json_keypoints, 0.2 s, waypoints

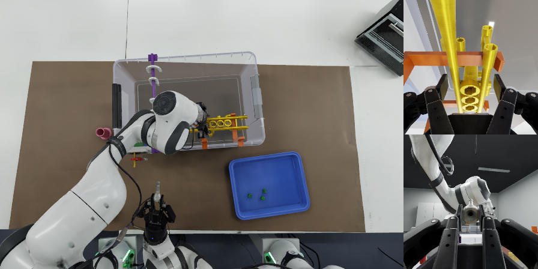R 329 144 240, 84 -11 52, -14 -99 2, 27. L 611 -30 93, 1 -38 -92, 100 9 -2, 68. Camera 460 4 891, 13 -1 -99, 1 -100 1
{"right": {"points": [227.7, 157.6, 176.8, 332.4, 167.6, 239.2, 325.7, 121.0, 240.2]}, "left": {"points": [609.3, 15.3, 204.1, 654.6, -26.6, 92.2, 566.9, -34.2, 94.1]}}

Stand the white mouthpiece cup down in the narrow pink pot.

{"right": {"points": [228.4, 156.5, 176.7, 331.0, 154.0, 239.6, 328.2, 133.8, 240.1]}, "left": {"points": [603.7, 20.8, 294.7, 649.0, -20.5, 182.6, 561.9, -28.8, 184.7]}}
